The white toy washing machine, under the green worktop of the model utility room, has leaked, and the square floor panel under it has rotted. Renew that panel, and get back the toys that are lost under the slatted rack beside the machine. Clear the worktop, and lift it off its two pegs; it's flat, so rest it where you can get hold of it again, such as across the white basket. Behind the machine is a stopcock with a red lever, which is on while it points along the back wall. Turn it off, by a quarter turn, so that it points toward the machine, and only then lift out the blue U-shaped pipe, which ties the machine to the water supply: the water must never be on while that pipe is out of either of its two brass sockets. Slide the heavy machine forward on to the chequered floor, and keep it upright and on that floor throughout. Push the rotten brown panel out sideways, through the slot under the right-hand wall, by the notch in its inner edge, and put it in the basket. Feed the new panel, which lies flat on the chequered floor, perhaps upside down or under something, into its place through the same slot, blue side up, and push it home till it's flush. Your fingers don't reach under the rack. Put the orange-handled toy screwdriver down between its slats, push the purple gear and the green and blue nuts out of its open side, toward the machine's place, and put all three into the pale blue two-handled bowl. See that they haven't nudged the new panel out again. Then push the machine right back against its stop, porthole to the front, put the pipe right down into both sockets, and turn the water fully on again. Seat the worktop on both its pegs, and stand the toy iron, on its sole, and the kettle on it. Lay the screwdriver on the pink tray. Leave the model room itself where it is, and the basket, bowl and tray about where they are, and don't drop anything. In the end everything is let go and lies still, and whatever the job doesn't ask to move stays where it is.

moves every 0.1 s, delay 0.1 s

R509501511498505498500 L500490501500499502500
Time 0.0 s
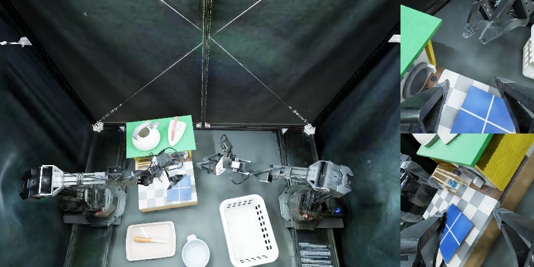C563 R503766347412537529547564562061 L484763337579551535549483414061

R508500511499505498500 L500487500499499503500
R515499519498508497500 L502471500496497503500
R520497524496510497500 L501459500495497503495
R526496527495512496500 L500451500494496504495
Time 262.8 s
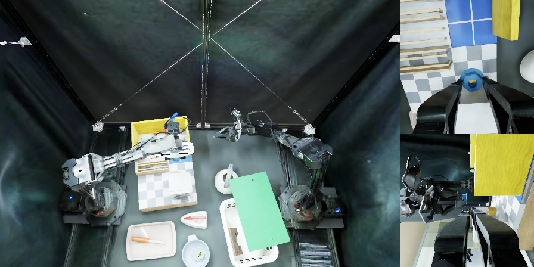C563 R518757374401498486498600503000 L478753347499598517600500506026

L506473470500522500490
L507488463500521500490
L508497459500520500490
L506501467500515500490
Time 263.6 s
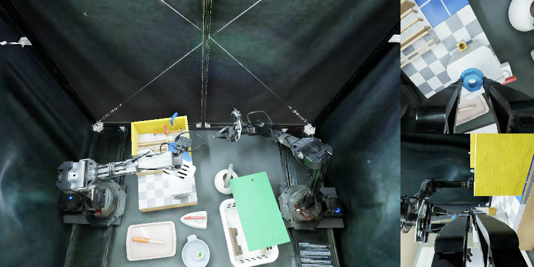C563 R518757374401498486498600503000 L482746325508598516593499463026

L503515471500511501490
L504517469500512501490
L505519461500514502490
L503515470500511502490
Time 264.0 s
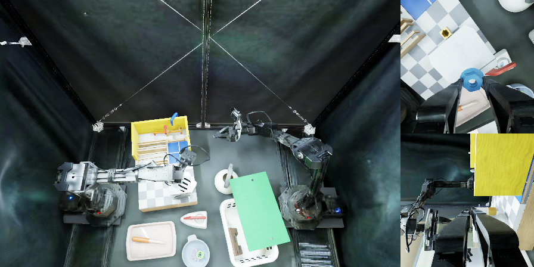C563 R518757374401498486498600503000 L484749315510598515587498450025

L503517471500511502490
L504520468500511502490
L505524461500514502490
L503521469501511503490
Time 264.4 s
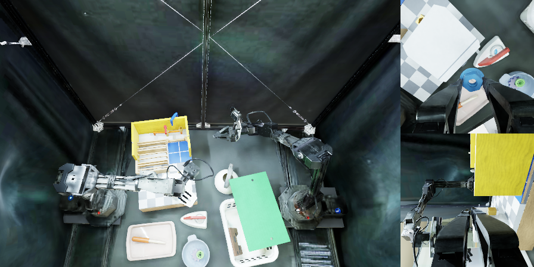C563 R518757374401498486498600503000 L485752304513598513579497439025

L503521470501511503490
L504522468501512503490
L505524462501514503490
L503520471501511502490
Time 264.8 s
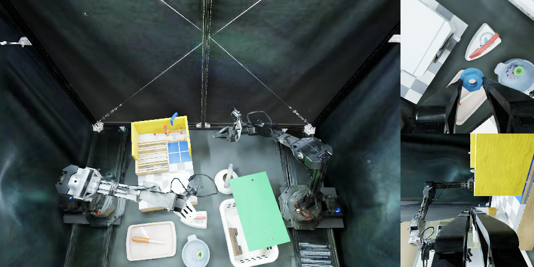C563 R518757374401498486498600503000 L487756293515598511570498429025

L503520472501511502490
L505521469500512502490
L505525462501514503490
L503519470501510502490
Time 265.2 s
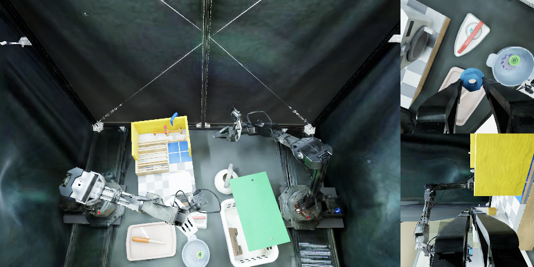C563 R518757374401498486498600503000 L489761283516598510559499419025

L505516468500510501490
L507517466500512501490
L507519461500514501490
L504515470500511501490
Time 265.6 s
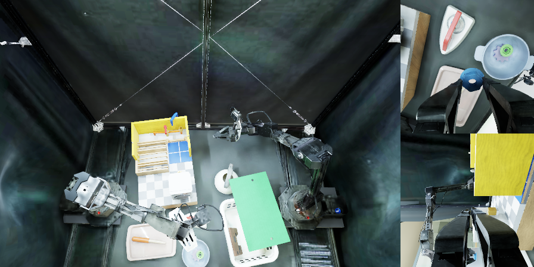C563 R518757374401498486498600503000 L490766272516598508548499412025

L505516470500511500490
L507517467500512500490
L508519460500514500490
L503515469500510501490
